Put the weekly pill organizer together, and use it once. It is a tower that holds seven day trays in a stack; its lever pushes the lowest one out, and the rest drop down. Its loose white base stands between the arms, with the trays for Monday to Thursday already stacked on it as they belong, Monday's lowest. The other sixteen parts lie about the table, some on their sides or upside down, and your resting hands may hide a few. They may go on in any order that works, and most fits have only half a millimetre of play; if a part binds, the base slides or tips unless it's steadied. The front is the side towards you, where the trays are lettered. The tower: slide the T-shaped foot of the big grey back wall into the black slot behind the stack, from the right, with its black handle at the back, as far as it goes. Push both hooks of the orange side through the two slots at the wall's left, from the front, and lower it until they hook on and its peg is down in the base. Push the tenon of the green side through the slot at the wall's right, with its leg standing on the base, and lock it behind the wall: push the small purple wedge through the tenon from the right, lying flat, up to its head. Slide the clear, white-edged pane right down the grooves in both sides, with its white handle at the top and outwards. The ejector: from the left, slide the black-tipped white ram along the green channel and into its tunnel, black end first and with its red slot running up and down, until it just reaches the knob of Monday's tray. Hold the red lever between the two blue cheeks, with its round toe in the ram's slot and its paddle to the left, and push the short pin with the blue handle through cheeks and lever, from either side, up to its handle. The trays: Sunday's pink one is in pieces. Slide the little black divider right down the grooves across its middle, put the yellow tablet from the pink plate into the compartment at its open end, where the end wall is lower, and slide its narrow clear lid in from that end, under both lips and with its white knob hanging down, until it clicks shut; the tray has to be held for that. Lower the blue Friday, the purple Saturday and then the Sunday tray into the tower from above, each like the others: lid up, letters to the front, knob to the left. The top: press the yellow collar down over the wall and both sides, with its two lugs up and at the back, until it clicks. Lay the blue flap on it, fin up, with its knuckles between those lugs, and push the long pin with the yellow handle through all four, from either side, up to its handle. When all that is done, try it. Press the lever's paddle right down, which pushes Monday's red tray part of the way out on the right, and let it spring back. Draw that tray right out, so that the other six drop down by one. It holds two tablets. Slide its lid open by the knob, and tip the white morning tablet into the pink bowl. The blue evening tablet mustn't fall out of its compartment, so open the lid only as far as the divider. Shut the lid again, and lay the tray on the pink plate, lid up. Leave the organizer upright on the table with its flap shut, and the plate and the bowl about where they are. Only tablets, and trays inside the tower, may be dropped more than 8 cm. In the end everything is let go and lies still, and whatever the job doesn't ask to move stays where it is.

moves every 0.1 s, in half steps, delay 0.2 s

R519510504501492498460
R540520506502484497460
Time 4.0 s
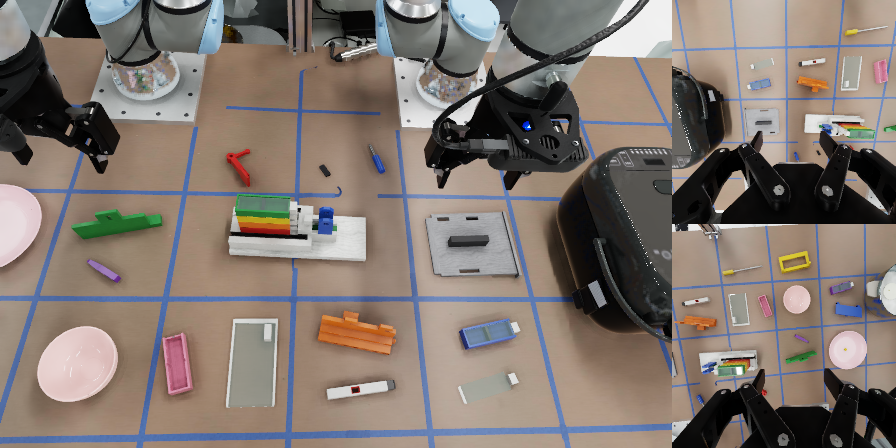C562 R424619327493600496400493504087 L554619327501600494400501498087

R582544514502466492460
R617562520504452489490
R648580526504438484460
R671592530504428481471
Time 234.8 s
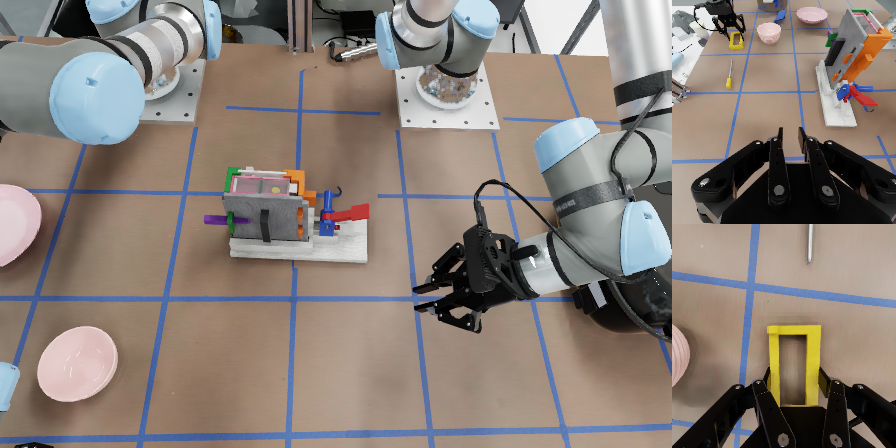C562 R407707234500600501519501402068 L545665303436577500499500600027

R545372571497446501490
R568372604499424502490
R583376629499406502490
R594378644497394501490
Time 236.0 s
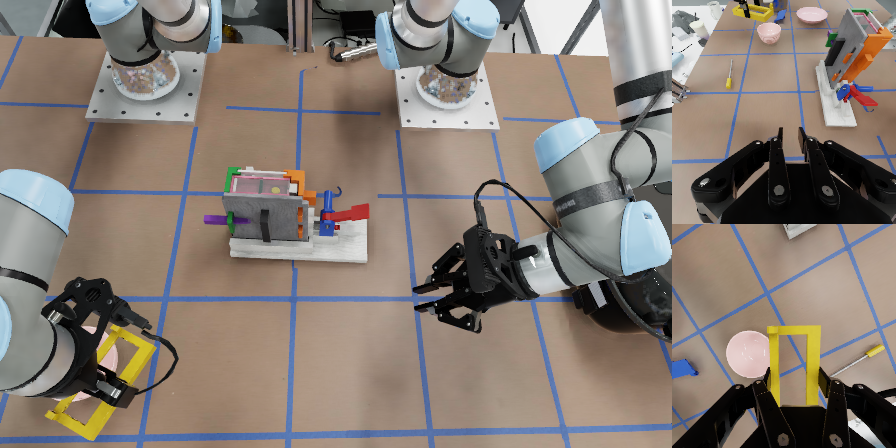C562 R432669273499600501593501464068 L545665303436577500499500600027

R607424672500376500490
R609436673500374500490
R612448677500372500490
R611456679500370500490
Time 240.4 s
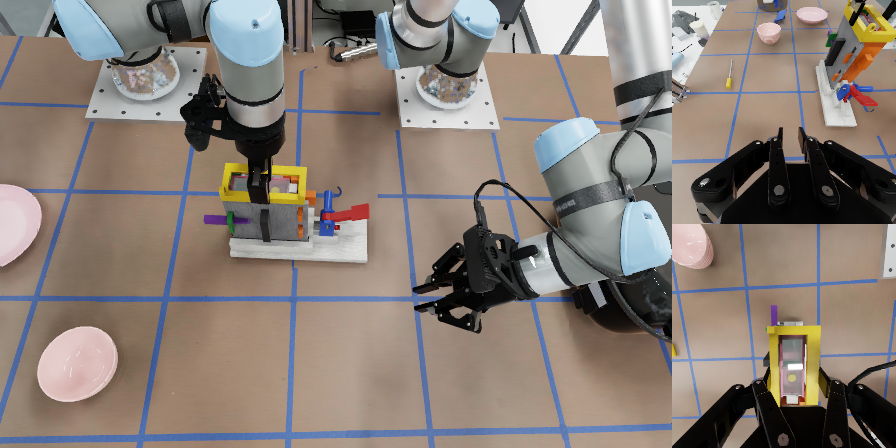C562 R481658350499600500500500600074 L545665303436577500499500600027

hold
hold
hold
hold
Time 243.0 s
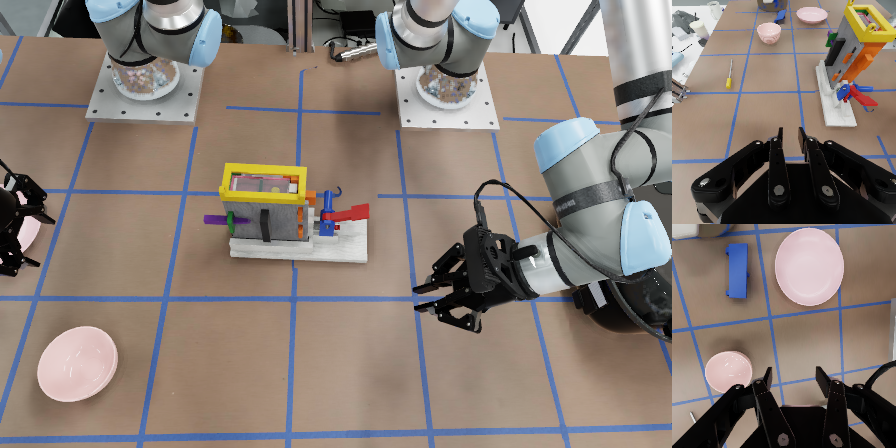C562 R393663319502599512509488599068 L545665303436577500499500600027

R326588405512508500500
R329592404513508498500
R337592406513508498500
R344590410513508498500
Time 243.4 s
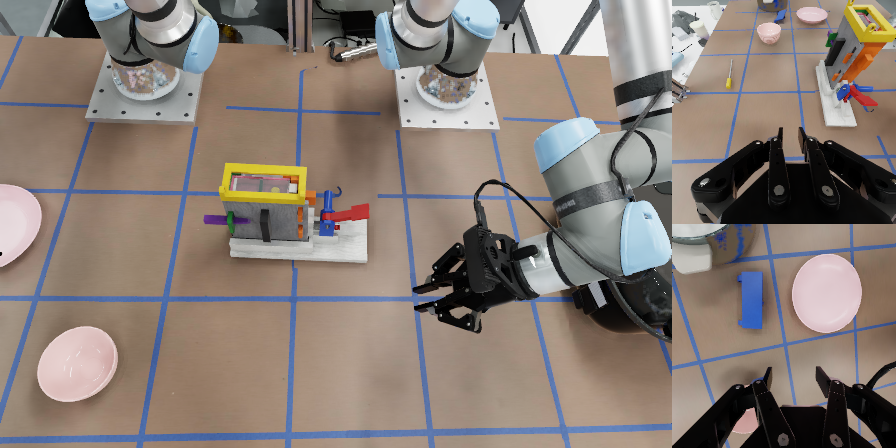C562 R372672308502599517512483598068 L545665303436577500499500600027

R363580421510508499500
R381570431510506499500
R406556447507506499500
R427544459506504501500
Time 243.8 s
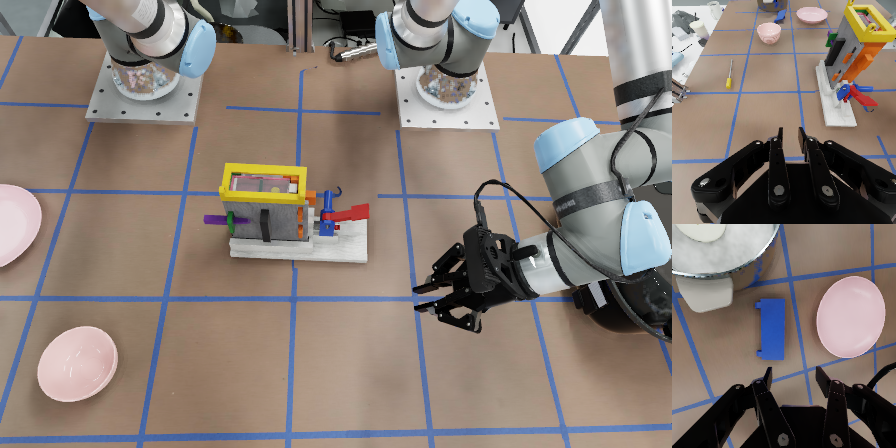C562 R353682297504598521515478596068 L545665303436577500499500600027

R451530473
R470518483
R484510491
R490506497
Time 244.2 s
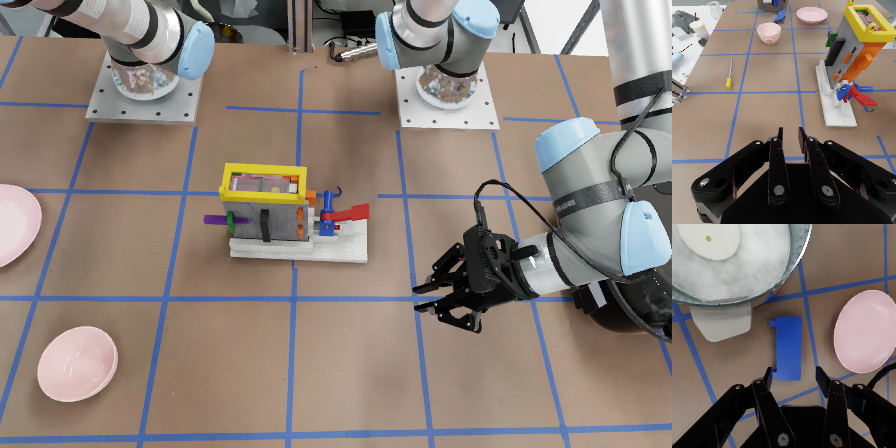C562 R344688291504597524517476596068 L545665303436577500499500600027

R496502500
hold
hold
hold
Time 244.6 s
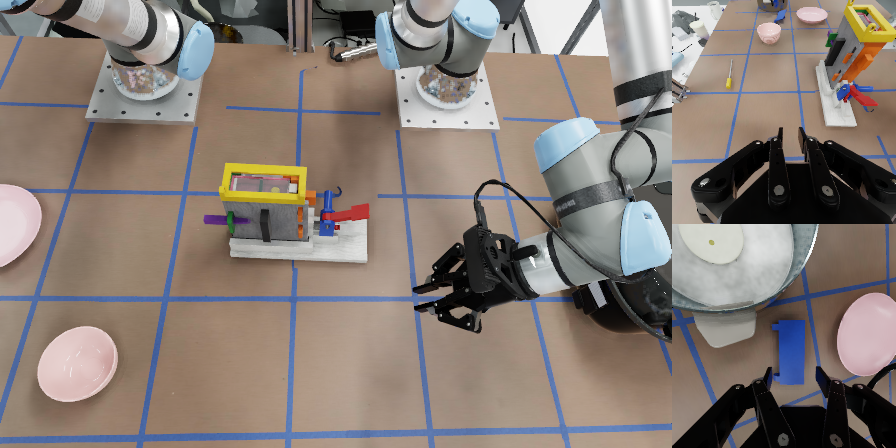C562 R343689291504597524517475595068 L545665303436577500499500600027

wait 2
R503518504
R502536508
R504558514
R504574518
R504572518
R504566518
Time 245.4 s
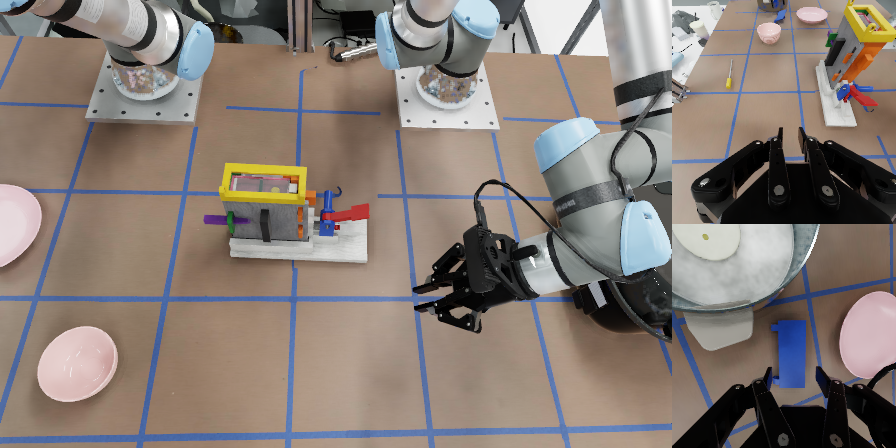C562 R343692292504597524517475595068 L545665303436577500499500600027

R504550514
R501538510
R502526505
R500516504
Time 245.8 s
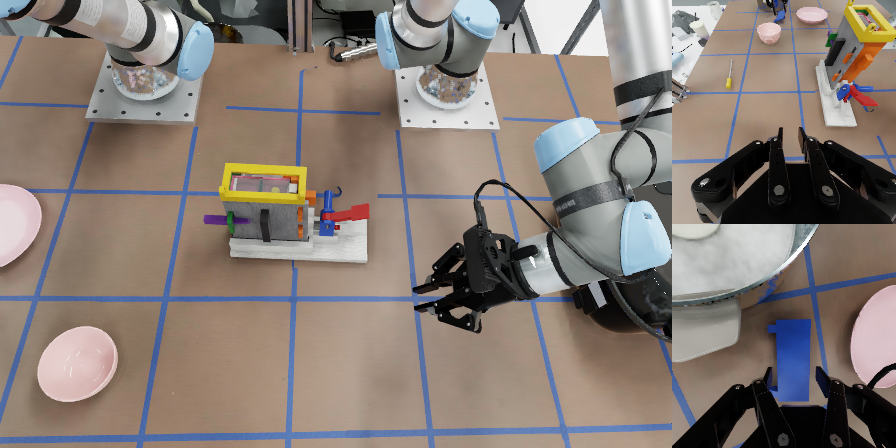C562 R343700294504597524517475595068 L545665303436577500499500600027

R501510503501500498460
R501506503501500498460
R502504501501500498460
hold
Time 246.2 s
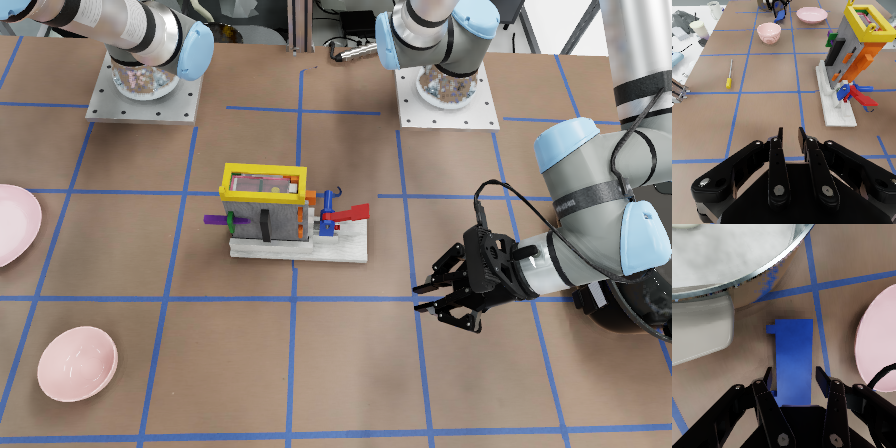C562 R343702294504597524517475595068 L545665303436577500499500600027

R500500500498500499460
R500500500498500499460
R500500500500500500460
R500500500500500500460
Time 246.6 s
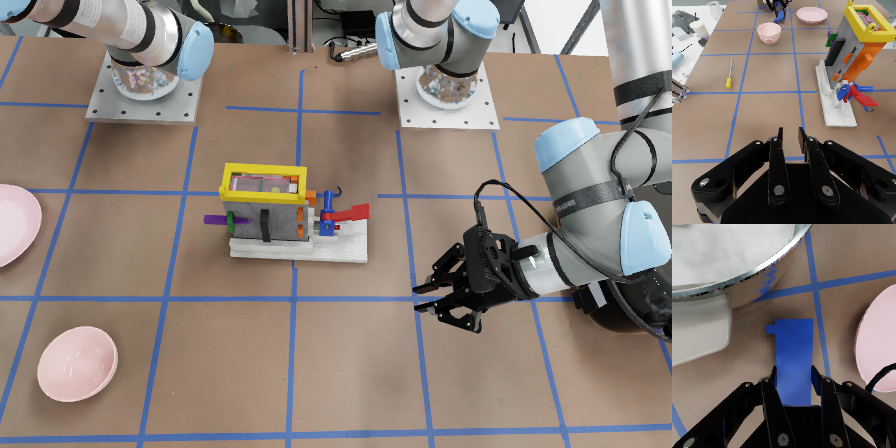C562 R343703294504597525517475595052 L545665303436577500499500600027

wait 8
R500480500 L493494501508484502494
R500460500 L485490503516466504494
R523428499500502496490 L467478506534434512494
R546400500502504492490 L450468511548406520490
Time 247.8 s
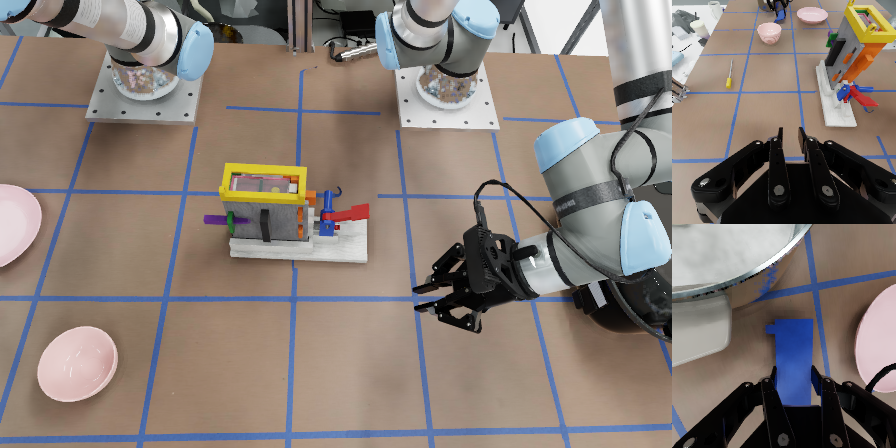C562 R343702295505597525517475595052 L545665303436577499497499600027

R595396503504510484490 L436458517567382531500
R638402506507514474490 L427452519578364541500
R671412509510518469490 L421446522590360553500
R692420509512520466490 L418444523596358563500
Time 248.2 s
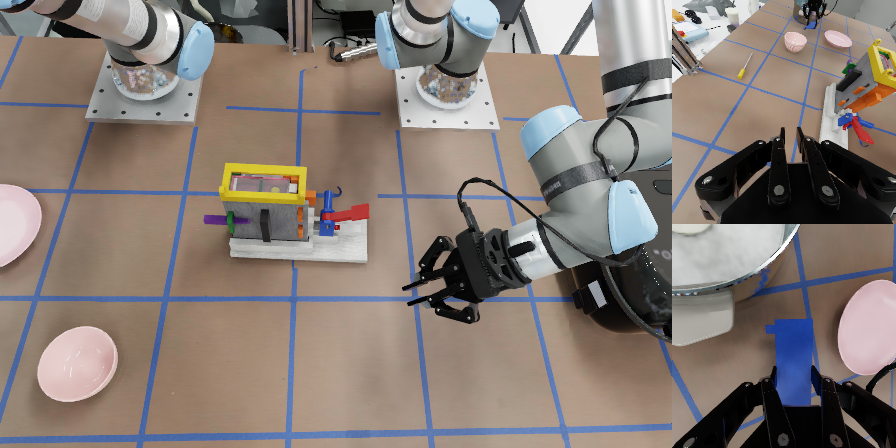C562 R348693295508596526518473595052 L540662304433574490465480591020

R652440507510516474490 L431452521579384556500
R656442507511516472490 L426450522589378566500
R663442509512516470490 L426450522589380570500
R630452506510512478490 L434456520577398564500
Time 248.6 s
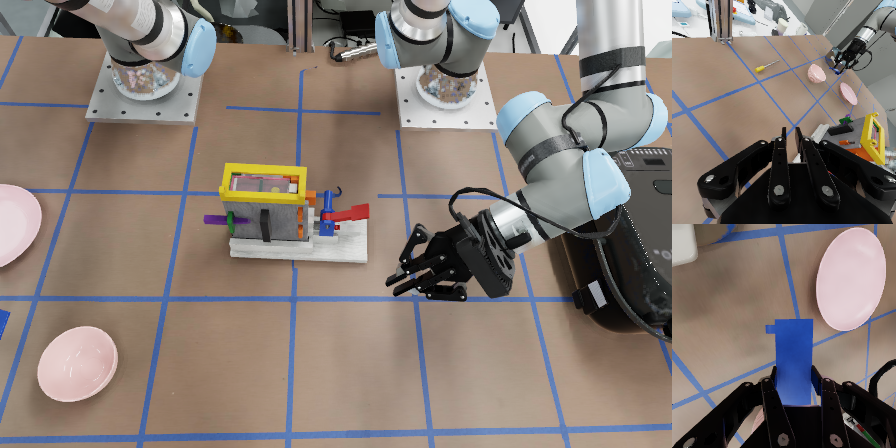C562 R369684296522593530521466592052 L533658306428566477435448555017

R645448508512514475490 L432454519581396568500
R605460504508510482490 L442460518567414560500
R625454506510512478490 L441458520571412565500
R595464503507510483490 L449464517560426557500
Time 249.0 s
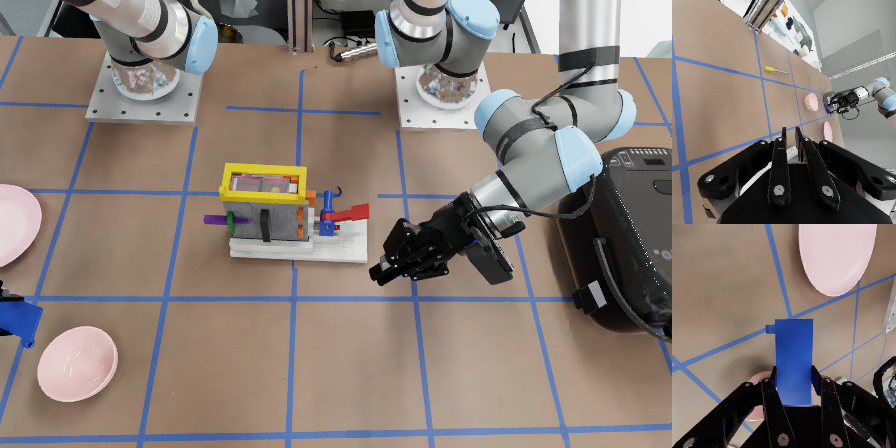C562 R386679297534588533522459588052 L526653308426558466436423510017

R621456506510512478490 L446462518565424564500
R594464504507510483490 L454468516554438555500
R621456506510512478490 L450468516559432563500
R592464503507508483490 L458474513549444552500
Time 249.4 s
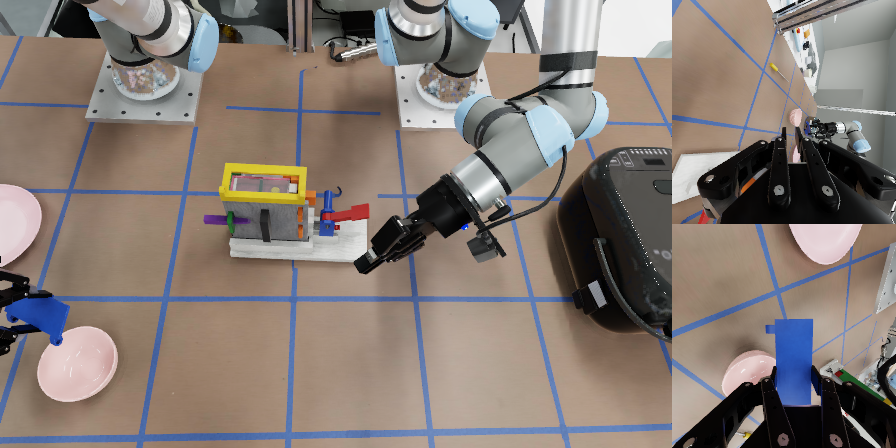C562 R399675298542584535522453586052 L520649310426550455460413470017

R621456506510510478490 L453470515557438566500
R643448507512512475490 L447464516563434579500
R670440508515516469490 L447464516563436584500
R690434508517518466490 L447464516562440585500
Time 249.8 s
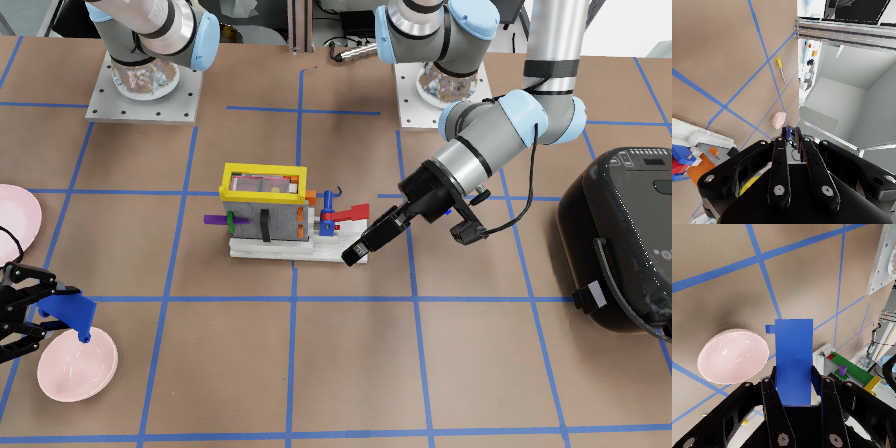C562 R412670299551578536522448583052 L514645311427543447492417444017

R701430509520518465490 L455470514553450573500
R705428510520518465490 L464476512544460561500
R709426512521518463490 L476484510529474542500
R709426512521518463490 L485490506518484526500
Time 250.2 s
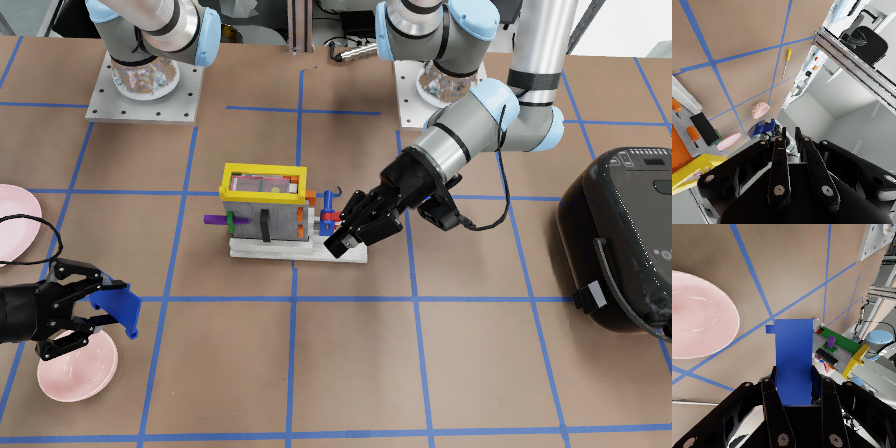C562 R434664300563568537520439577052 L508641313429534438532437429017

R709426512523518463490 L491496504508492514500
R710428510523516463490 L496498503503496506500
R703430510522516464490
R697434509521514466490
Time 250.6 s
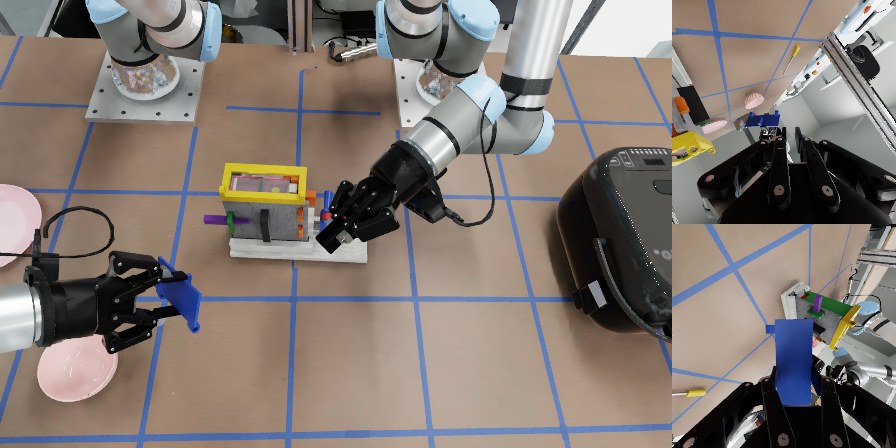C562 R459655301575554538515430570052 L506640313430530435546449427017

R672442507519514470490
R652448507517512473490
R619460505514508478490
R591468505510506483490
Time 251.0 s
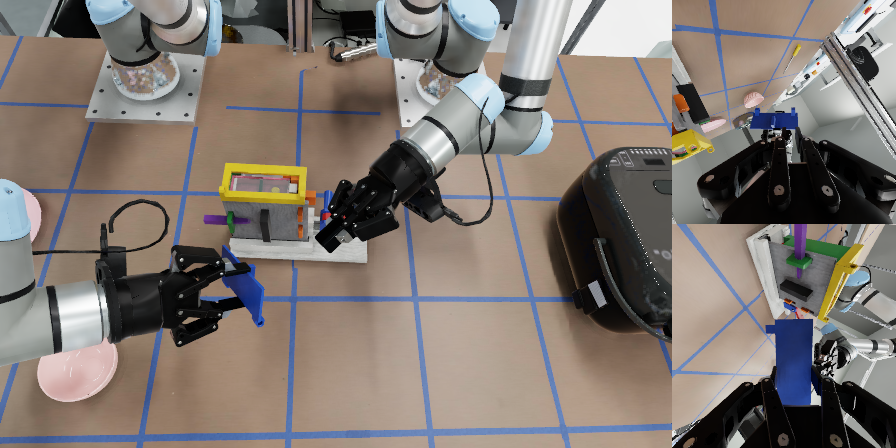C562 R482647302584539537509422563052 L506640314430530435547450427017

R561478502506504490490
R536486502504502493490
R519492499
R510494499
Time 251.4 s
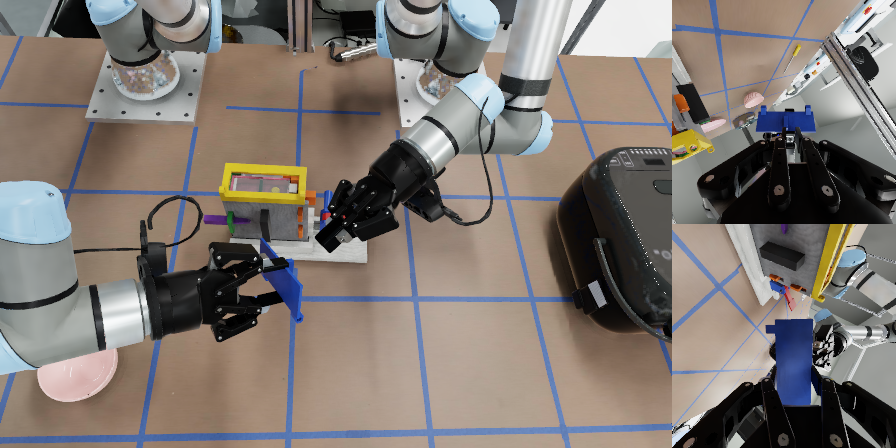C562 R494643303588531537504419558052 L506640314430530435547450427017

R505496498
hold
hold
hold
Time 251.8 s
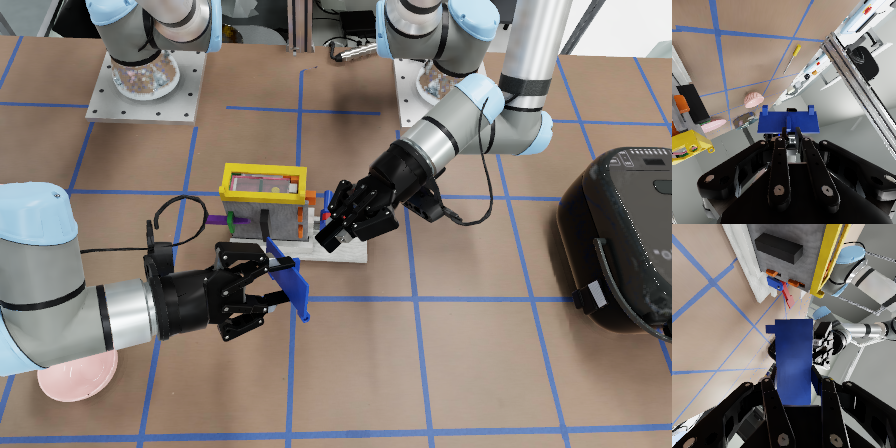C562 R496643303588530537504418557052 L506640314430530435547450427017

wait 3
L486504488
L473508474
L463512463
L457516458
L456516459
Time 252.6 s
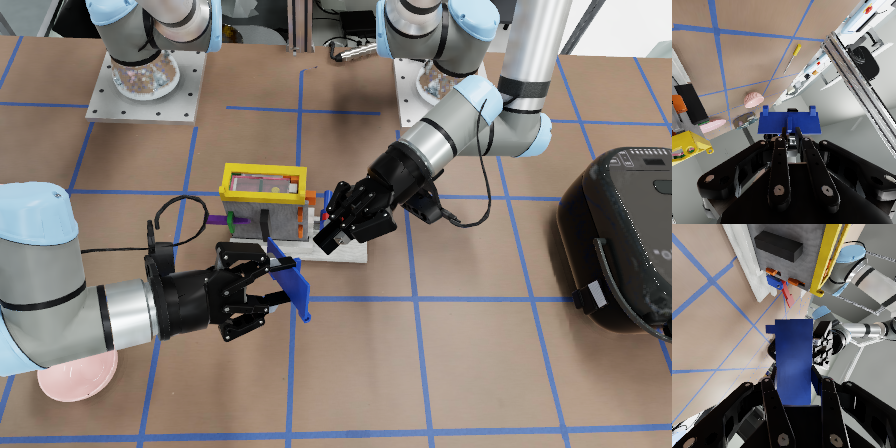C562 R496642303588530537503418558052 L505640312430530435547450427017

L460516461
L464516466
L468514471
L478510478
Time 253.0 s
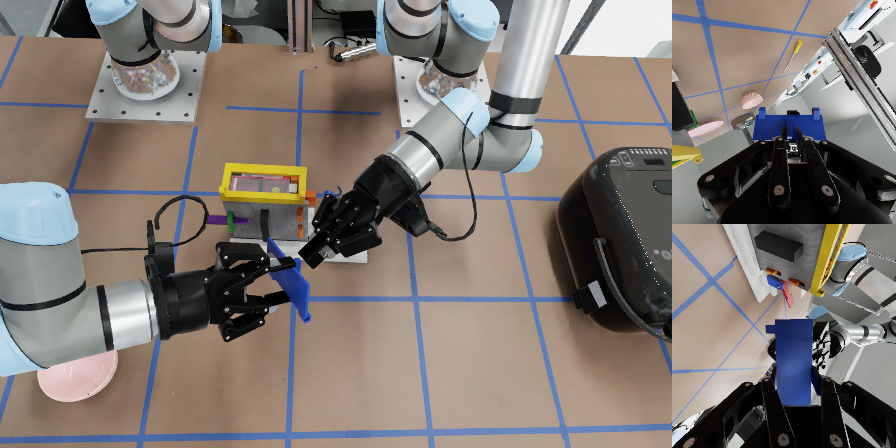C562 R496643303588530537503418558052 L500642308430530435547450427017

L485508487
L491504492501500498482
L496502495501500498482
L497502496501500498482
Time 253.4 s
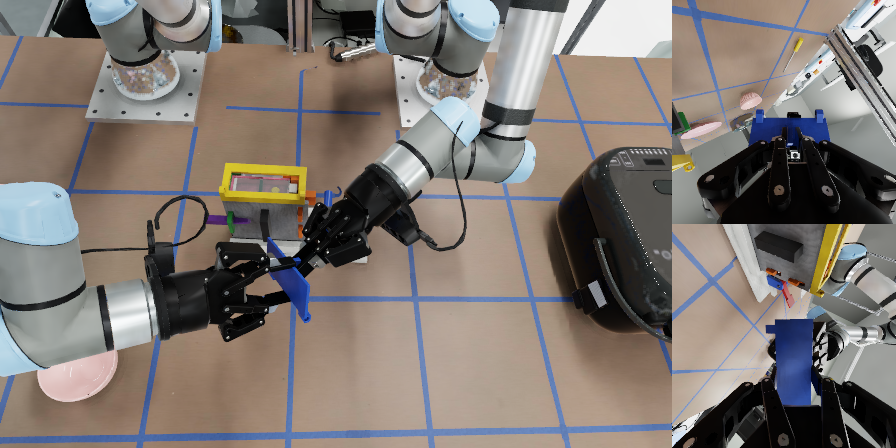C562 R496643303588530537503418558052 L497643305430530435547450427017

hold
L498500499500500500491
L500498500500500500491
L500498500500500500491
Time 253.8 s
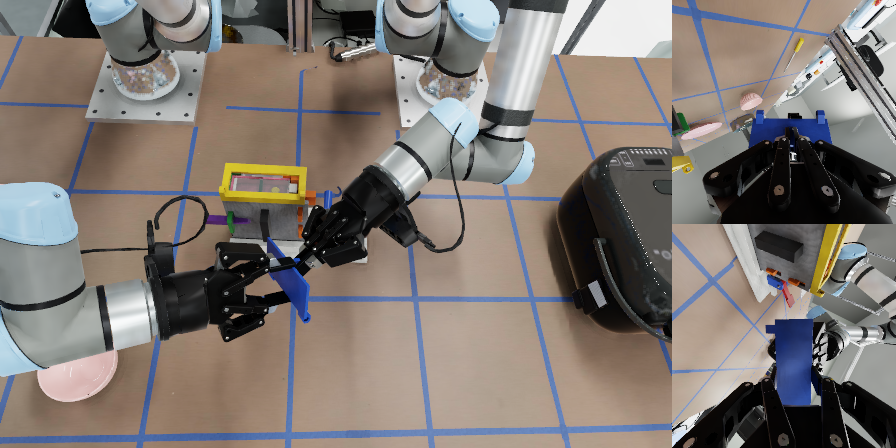C562 R496643303588530536504418558052 L496644305430530435546450427008

hold
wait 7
R501500503500500500514
R499500502500500500514
R499500502500500500514
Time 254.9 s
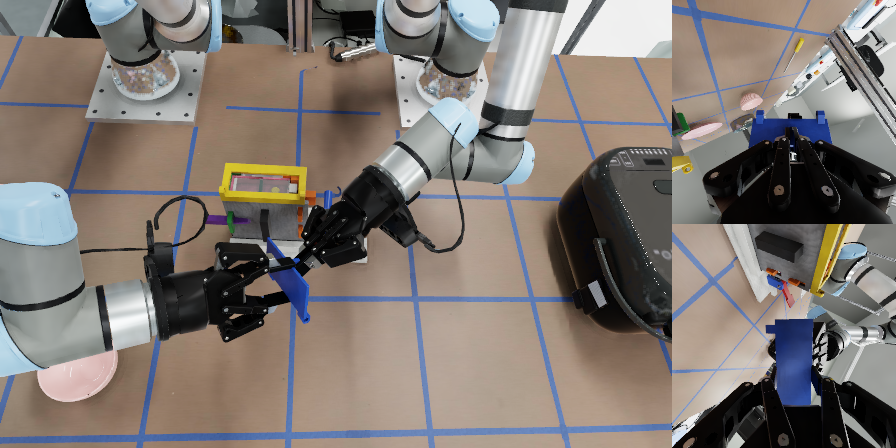C562 R496643303588530536504418558052 L496644305430531435546450427008

R499500502500500500514
R500500500500500500514
hold
hold
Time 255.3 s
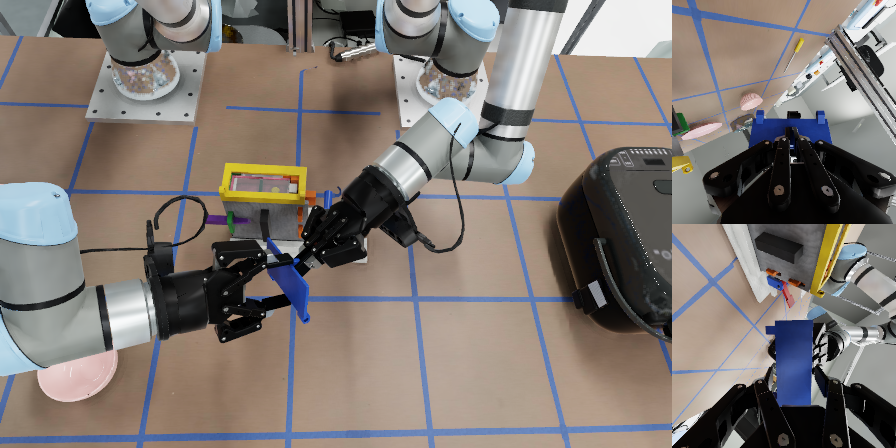C562 R496643303588530537504418558066 L496644304430531435546450427008

hold
R485494494
R470488488
R450482479
R435478473
R437482474 L509498512491502483491
R444484478 L516496525483502470491
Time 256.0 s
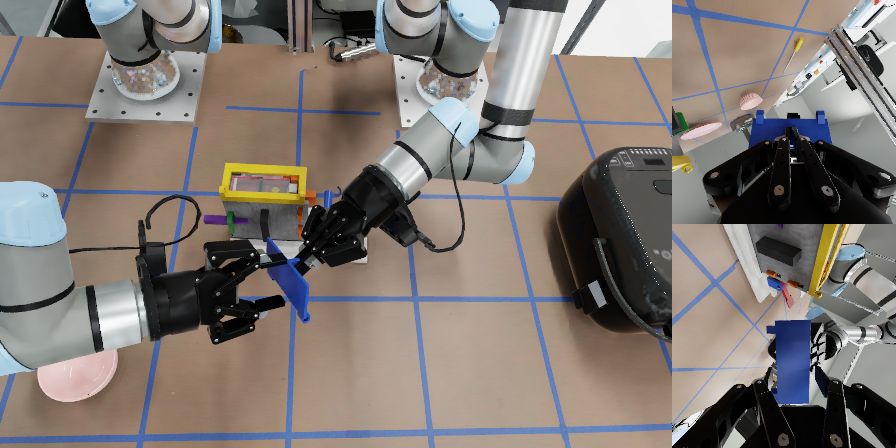C562 R493641302588530536504418558066 L496643304430530435546450427008

R460490485 L532488553467506436491
R475496491 L547482577454512406491
R485500494 L553476601448524377491
R493502496 L558474617446534355491
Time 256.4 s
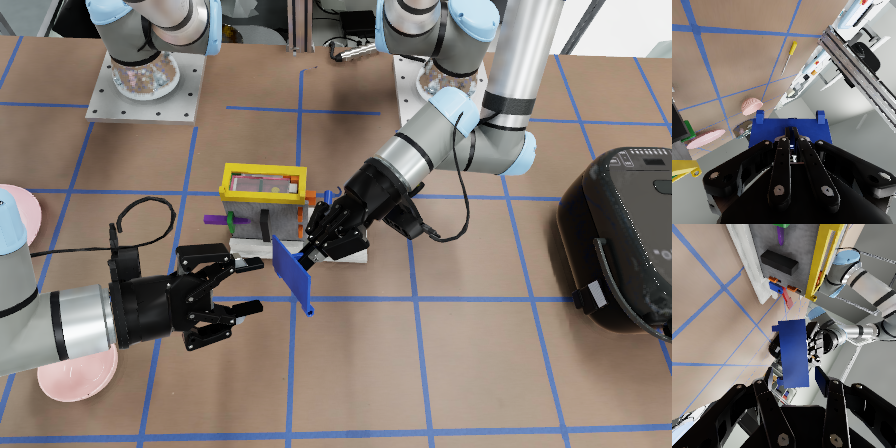C562 R487639299588530536504419558066 L498642307434534433539440430008

R497504498 L541478628449544341491
R498504499 L523480635453552334491
L487486635460558331491
L455490633467562330491
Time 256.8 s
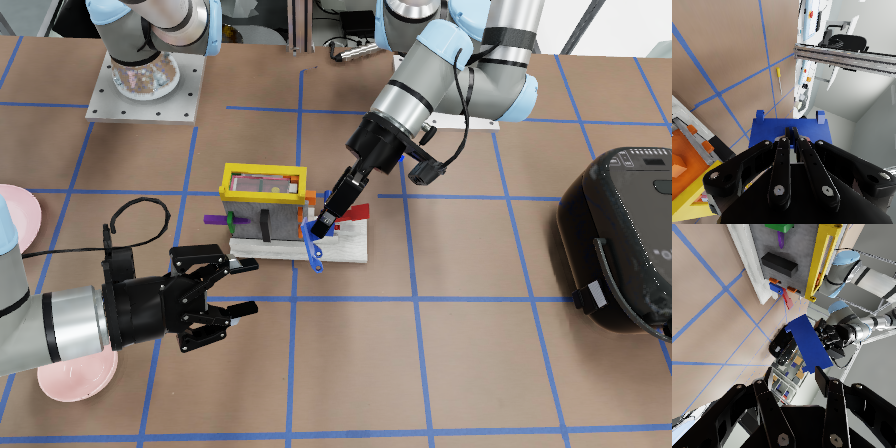C562 R485638299588530536504418558066 L504639320450551430490417446008

L421496625477566336491
L397496619485568343491
L388496609495566357491
L387498599503562371491
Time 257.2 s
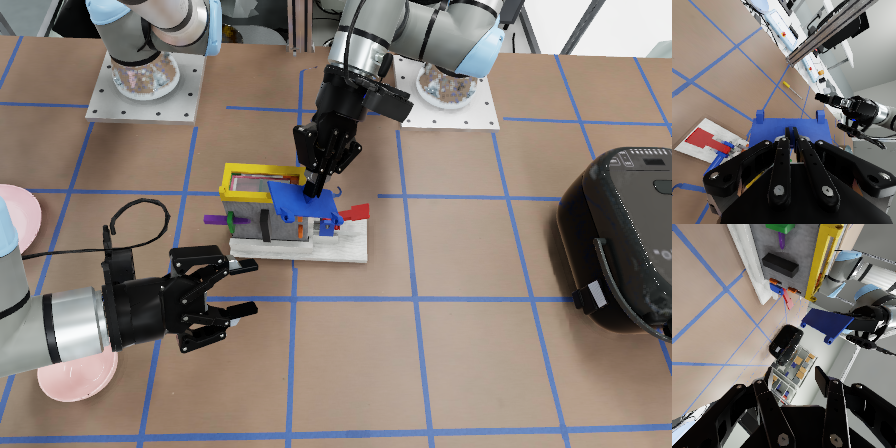C562 R485639299588530536504418558066 L500638335476568431426441467008

L405508580508552396491
L421520563508540420491
L447530541507528447491
L466538524504516468491
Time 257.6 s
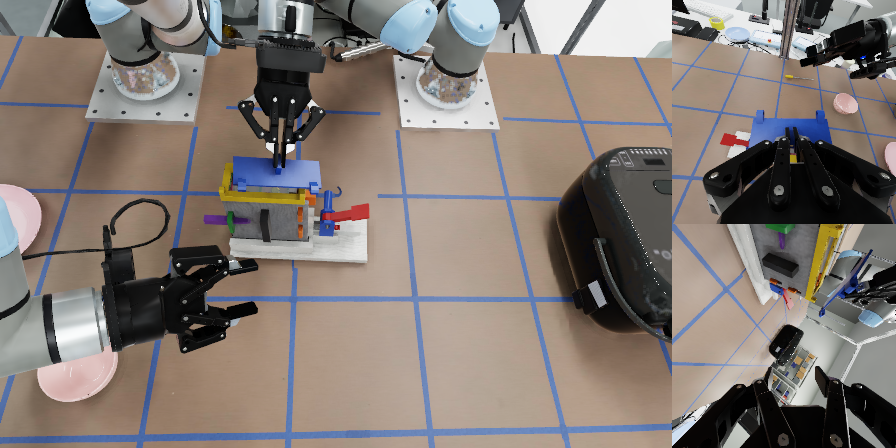C562 R485639299588530536504418558066 L487639347498575434401489490008

L482532513503510483491
L490524506500504491491
L495514502
L497508501
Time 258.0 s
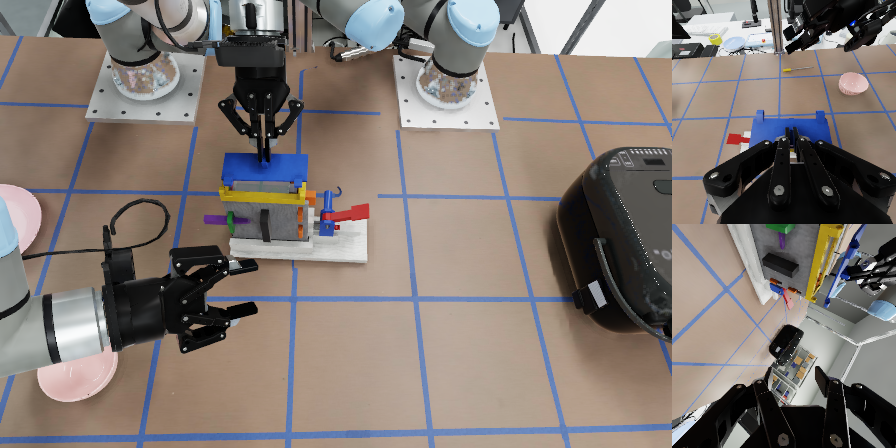C562 R485639298588530536504418558066 L482642351505576436400506499008

L499506502
L499504502
L499504502
hold
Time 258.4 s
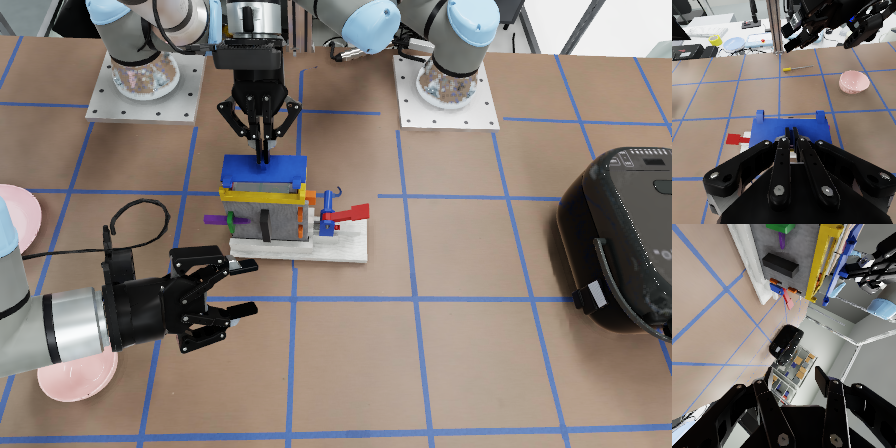C562 R485639298588530536504418558066 L481643351506576435400507499008

hold
hold
hold
hold
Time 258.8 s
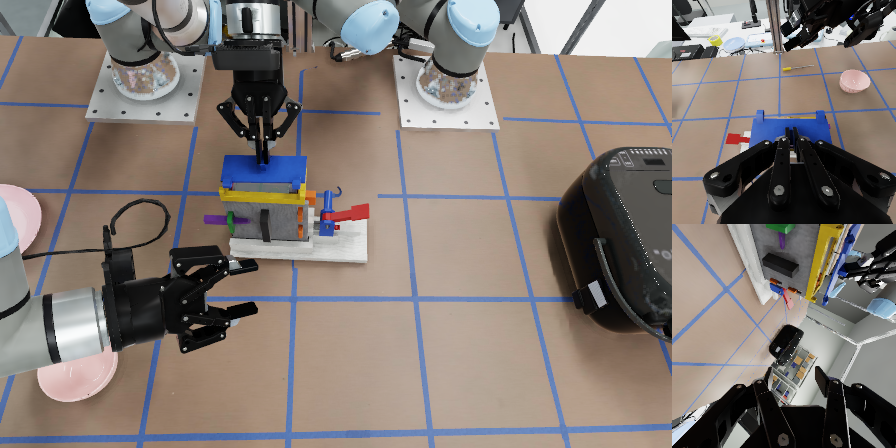C562 R485639299588530536504418558066 L481644351506576435400507499008

L502504501500502500491
L503510504
L501516503
L501520503498502499491
L497518501
L496514500499502502491
L497512501499502506491
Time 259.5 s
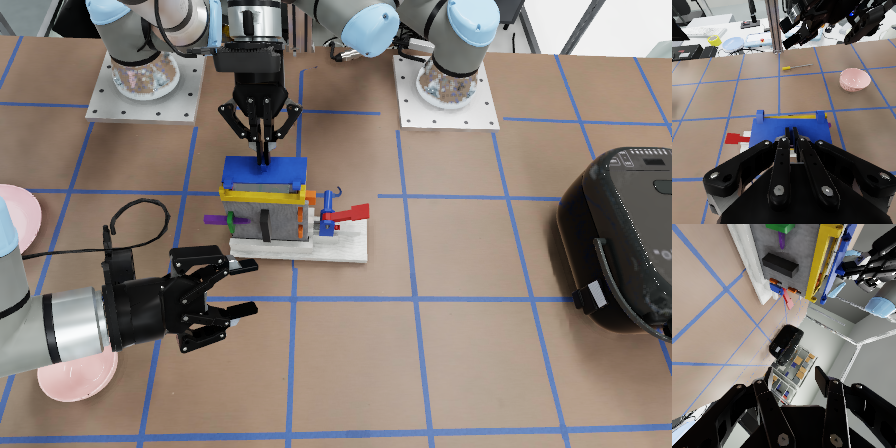C562 R485639299588530536504418558066 L482645351506576435400508500008

L497512501500500512491
L500514500499500513491
L503514499499500513491
L503514499501500510491
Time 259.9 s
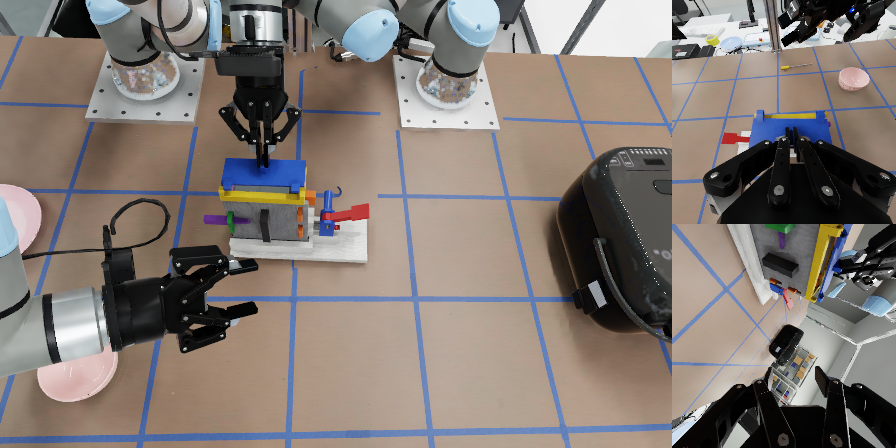C562 R485639299588530536504418558066 L481647352504576435400506501008

L503514499501500507491
L503510499
L500506500
hold
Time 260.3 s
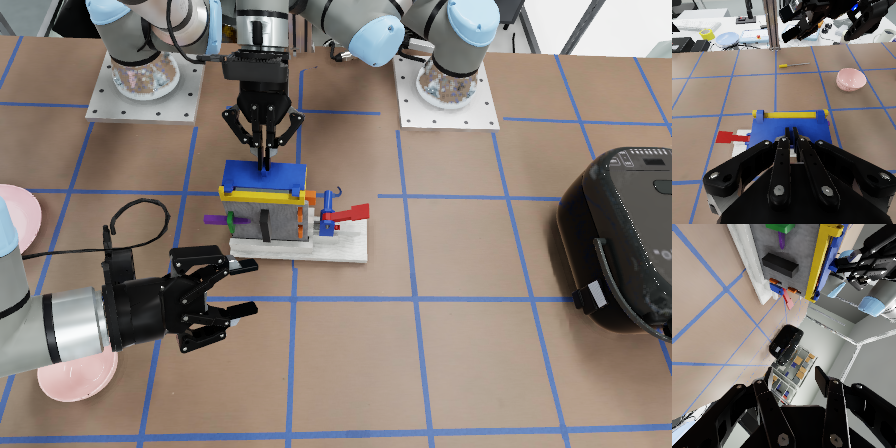C562 R485639299588530536504418558066 L481649352501576435400502501008

hold
hold
hold
hold
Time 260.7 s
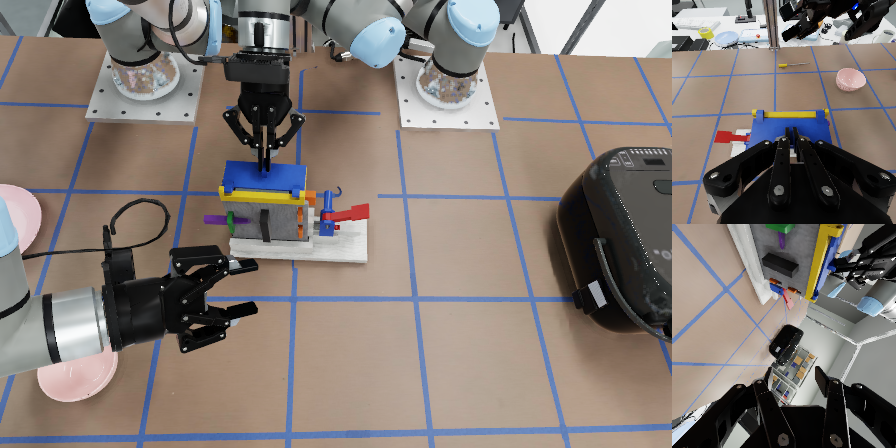C562 R485639299588530536504418558066 L481650352500576435400501501008

L500500500500500500514
L500500500500500500510
L500500500500500500510
L500500500500500500510
L502500501500500500507
